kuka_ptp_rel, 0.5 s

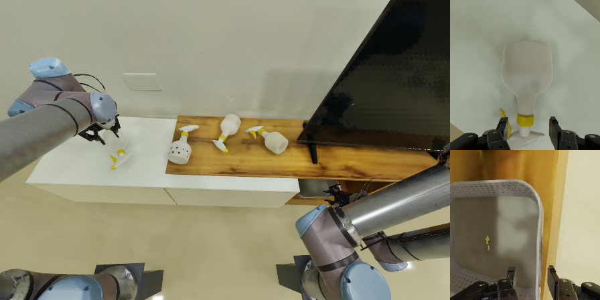R joints 19 -39 143 -195 -63 -162, 348 -582 241, 43 15 -89, -90 1 -43, 41. L joints 86 -80 106 -114 -92 144, 521 441 567, -4 -3 -100, 55 -84 0, 52. Camera 75 1 1177, 53 -4 -85, -4 -100 2

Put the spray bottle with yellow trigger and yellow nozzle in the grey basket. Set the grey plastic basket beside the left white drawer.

R: PTP_REL {A1 4.77, A2 7.08, A3 -4.97, A4 -3.15, A5 -3.31, A6 5.42}
R: GRIP(30.1)
L: PTP_REL {A1 -0.04, A2 4.59, A3 5.27, A4 -9.85, A5 0.03, A6 0.47}
L: GRIP(52.5)
